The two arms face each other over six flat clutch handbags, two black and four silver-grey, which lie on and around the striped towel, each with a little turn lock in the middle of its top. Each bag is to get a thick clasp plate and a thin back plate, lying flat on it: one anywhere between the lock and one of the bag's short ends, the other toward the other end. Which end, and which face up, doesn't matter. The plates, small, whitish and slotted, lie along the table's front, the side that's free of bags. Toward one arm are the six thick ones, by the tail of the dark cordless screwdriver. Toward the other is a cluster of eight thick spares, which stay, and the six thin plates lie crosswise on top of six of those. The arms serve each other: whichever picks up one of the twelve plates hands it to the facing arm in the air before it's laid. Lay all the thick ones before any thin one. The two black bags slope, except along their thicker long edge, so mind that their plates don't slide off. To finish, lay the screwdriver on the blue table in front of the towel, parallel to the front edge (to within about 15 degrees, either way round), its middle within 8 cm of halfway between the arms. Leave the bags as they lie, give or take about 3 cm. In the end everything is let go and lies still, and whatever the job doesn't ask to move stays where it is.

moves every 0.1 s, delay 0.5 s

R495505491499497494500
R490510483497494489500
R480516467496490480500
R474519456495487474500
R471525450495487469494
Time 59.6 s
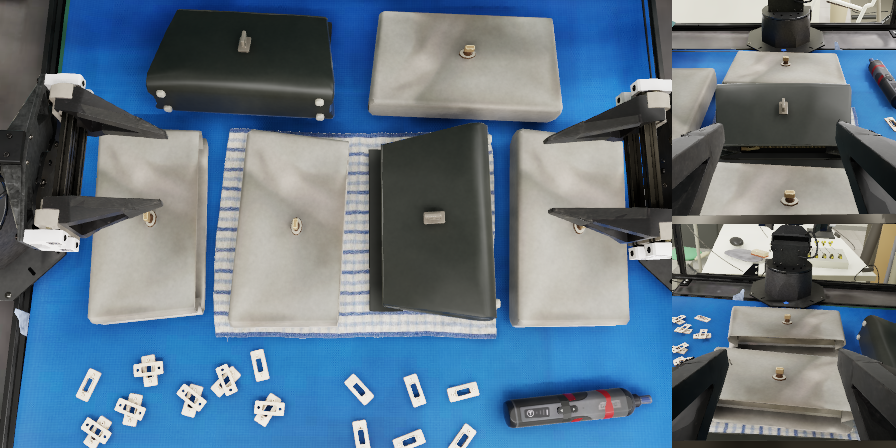C578 R543624288400503497497493600058 L459627290600510500500497400059

R471525449497489469494
R471525451498492469500
R471524452501493470500
R471525453503494471500
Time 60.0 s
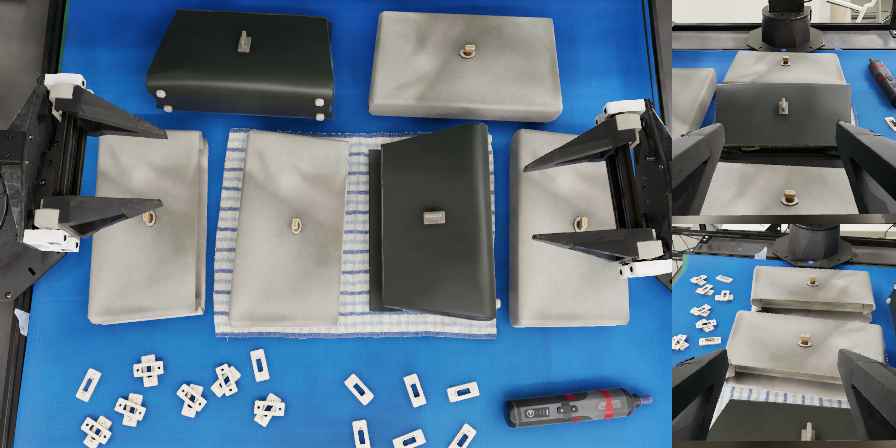C578 R539632281403522489488497599058 L459627290600510500500498400059

R472524453503495472500
R473523454504497473500
R474524455505499474500
R474524456506500476500
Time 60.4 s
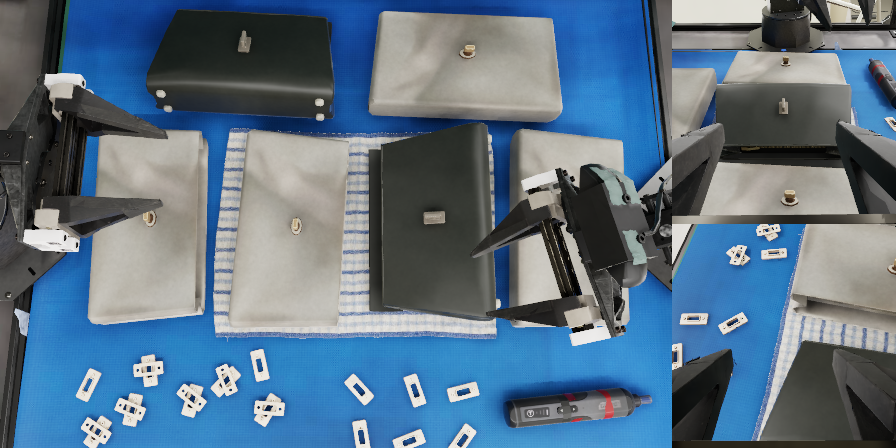C578 R530644264422559478477507597053 L459627290600510500500498400059

R475524457507500477500
R476524459508500479500
R477525461508500480500
R478528463508501482500
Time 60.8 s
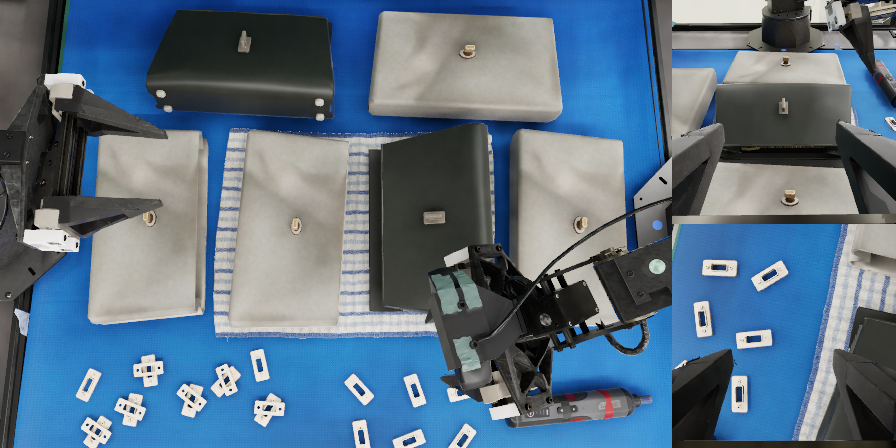C578 R521657248451585479476509597053 L459627290600510500500498400059

R479530464508502483500
R484527473506501489500
R489523481504501494500
R491505489
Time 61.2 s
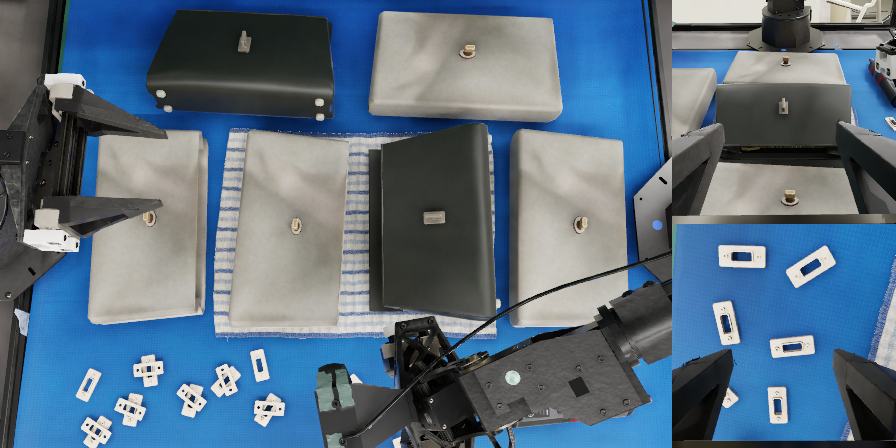C578 R513671234481598490479506598053 L459627290600510500500498400059

R494491494
R495482495498500503500
R494481495498500504500
R494480495498500504500
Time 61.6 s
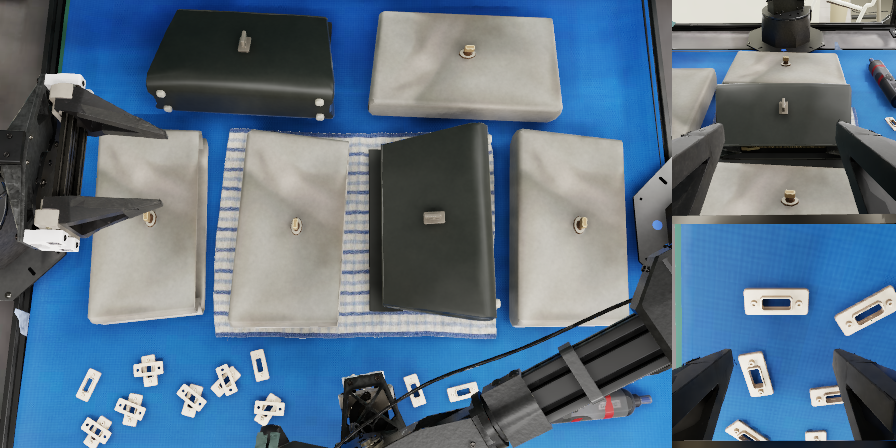C578 R508688225503600502481499598053 L459627290600510500500498400059

R495480495498500504500
R496482497498500503500
R497484497498500503500
R497486497498500503500
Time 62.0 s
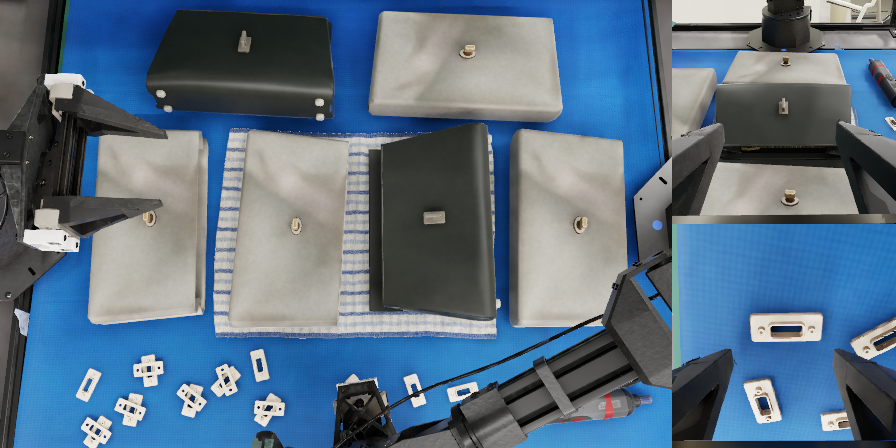C578 R507692224505600503481498598053 L459627290600510500500498400059

R498491498
R499495498
hold
hold
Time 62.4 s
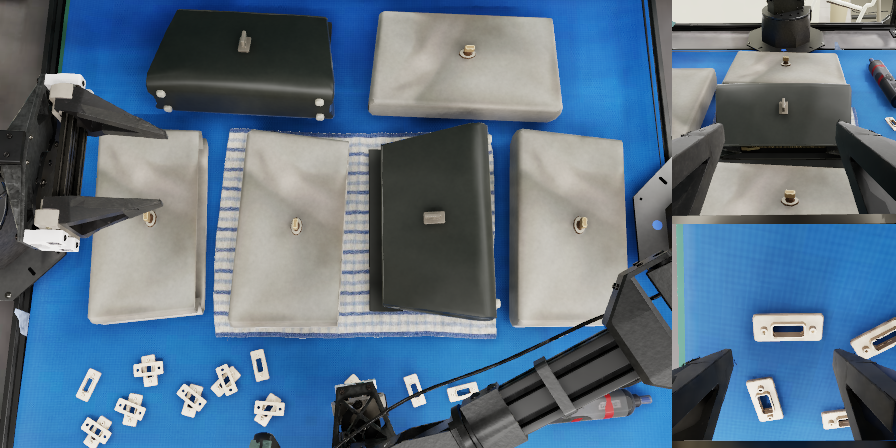C578 R507691223504600503481498598053 L459627290600510500500498400059

hold
hold
hold
R497502504
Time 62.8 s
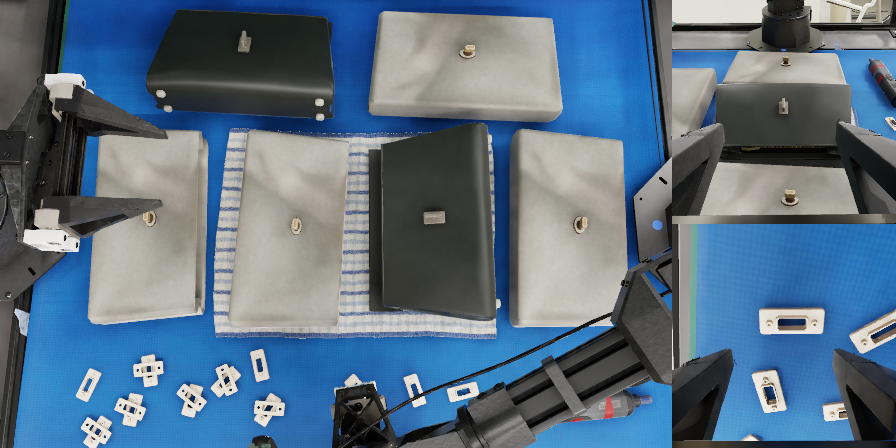C578 R506688223502600502481499598053 L459627290600510500500498400059

R494503509
R494509508
R494514506
R495518505
R497523504
R498524505502500497500
R499523504502499497500
R500519505501499497500
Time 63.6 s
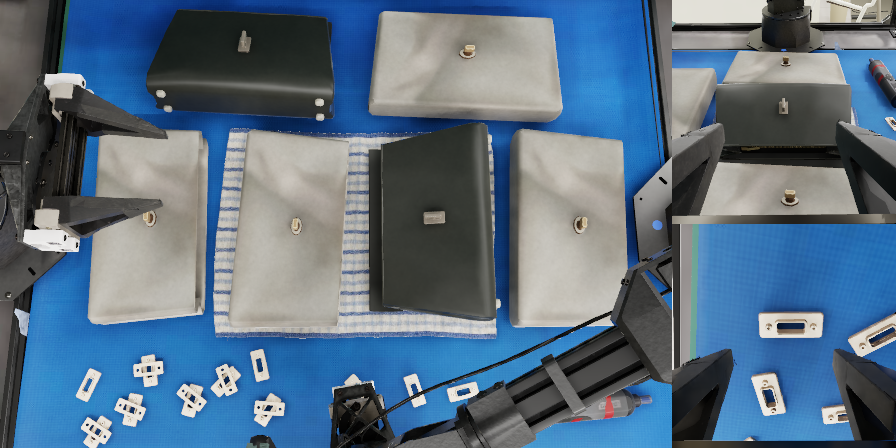C578 R505688223501600501481499598053 L459627290600510500500498400059

R500517505
R500515506
R500514507
R500514507
